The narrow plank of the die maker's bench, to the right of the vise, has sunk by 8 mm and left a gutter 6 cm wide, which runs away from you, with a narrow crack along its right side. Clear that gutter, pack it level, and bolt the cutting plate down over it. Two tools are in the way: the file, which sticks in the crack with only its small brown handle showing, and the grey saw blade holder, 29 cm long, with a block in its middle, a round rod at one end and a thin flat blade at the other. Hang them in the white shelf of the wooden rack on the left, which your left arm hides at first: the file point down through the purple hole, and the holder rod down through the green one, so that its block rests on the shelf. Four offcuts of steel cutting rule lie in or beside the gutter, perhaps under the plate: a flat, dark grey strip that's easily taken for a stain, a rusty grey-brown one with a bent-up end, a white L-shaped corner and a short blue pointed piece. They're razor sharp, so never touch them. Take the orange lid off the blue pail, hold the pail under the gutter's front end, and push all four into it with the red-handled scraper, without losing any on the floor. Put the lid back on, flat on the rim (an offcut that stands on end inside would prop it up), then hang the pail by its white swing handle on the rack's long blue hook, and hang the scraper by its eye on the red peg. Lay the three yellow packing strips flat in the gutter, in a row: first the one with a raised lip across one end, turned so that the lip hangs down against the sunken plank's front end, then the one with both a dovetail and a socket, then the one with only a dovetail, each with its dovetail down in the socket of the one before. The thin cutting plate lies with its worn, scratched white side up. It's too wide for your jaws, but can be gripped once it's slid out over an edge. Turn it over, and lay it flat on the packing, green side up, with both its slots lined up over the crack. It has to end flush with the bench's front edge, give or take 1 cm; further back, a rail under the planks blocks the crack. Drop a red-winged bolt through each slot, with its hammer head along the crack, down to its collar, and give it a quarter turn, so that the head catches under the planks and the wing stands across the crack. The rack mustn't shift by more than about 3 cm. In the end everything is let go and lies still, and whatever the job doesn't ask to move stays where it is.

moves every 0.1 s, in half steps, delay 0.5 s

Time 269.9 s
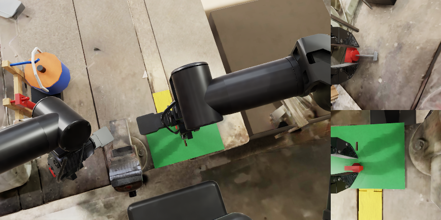C576 R517717288501600501473499596030e582616289 L418721255451586487555519419034e413611237

R497490503514480502500 L536450524506498492490e523440497
R497490503514480502500e496466494 L540454528508496486490e513440486
R498488504516478503500e497462492 L540450534513494484490
R500488506515480500500 L540456534514492482490
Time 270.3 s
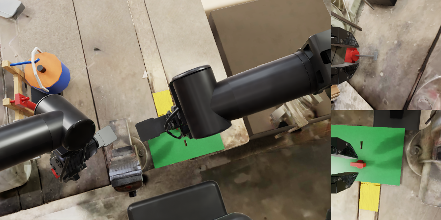C576 R516709290497599512461487591030e583607288 L423714256453587486556518419034e417602239

R498488506519478501500 L542462529515490474490
R494486504523472503500 L545464528518488468490e462478445
R496486500523468503500 L544468529518484467490e460482440
R495484502523468503500 L538468529518482468490
